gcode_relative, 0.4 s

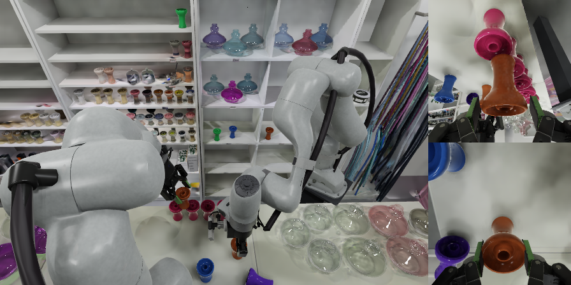R 26 103 281, 0 0 -100, 73 -68 0, 55. L 288 132 371, -49 -21 -85, 38 -92 1, 73. Camera -206 473 1136, 53 -55 -65, -72 -69 0

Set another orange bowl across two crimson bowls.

T1 G91 G1 X-0.1 Y-0.4 Z8.2 A-0.2 B0.0 C0.0 S15.2
T2 G91 G1 X8.9 Y3.7 Z14.6 A0.0 B0.0 C0.0 S79.8
